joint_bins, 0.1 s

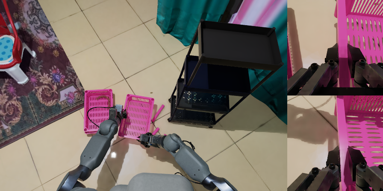R joints -49 67 -19 83 -11 -16 -38, 387 79 107, 20 66 -72, 98 -11 17, 12. L joints 51 -65 -2 -75 -45 30 -10, 582 180 107, 66 -20 -72, -11 -98 17, 12. Camera 68 50 1516, 41 1 -91, 6 -100 2

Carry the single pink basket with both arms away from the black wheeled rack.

119 126 125 138 125 124 134 0 142 135 125 115 126 125 126 0
